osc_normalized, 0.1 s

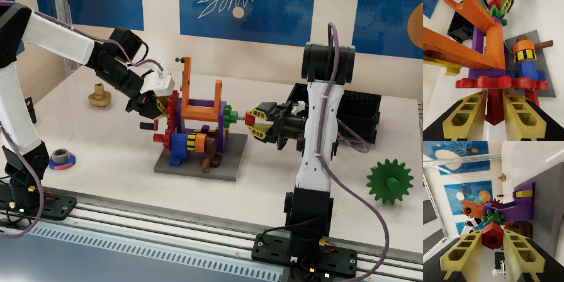R 316 -126 118, 16 99 -2, -9 -1 -100, 28. L 300 86 121, 34 -65 -68, -92 -7 -39, 22. Camera -816 -344 756, 82 23 -52, 27 -96 0

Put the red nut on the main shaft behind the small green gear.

[-0.002, 0.003, 0.000, 0.000, 0.000, 0.000, 1.00, 0.000, 0.000, 0.000, 0.000, 0.000, 0.000, 1.00]
